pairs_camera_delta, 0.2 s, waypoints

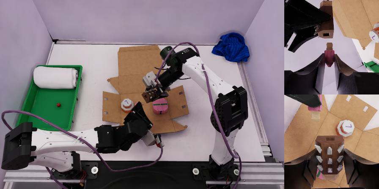R 35 3 891, -73 59 36, -52 -81 27, 46. L -13 51 837, 44 -48 76, -49 58 65, 17. Camera 943, 0 -52 -85

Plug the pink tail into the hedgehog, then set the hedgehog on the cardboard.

R: position x=+3 y=+13 z=-6 rotation rx=-4.1 ry=+0.1 rz=-0.8 grip=-44 | L: position x=-1 y=-5 z=-5 rotation rx=+0.4 ry=+0.2 rz=-1.2 grip=-17
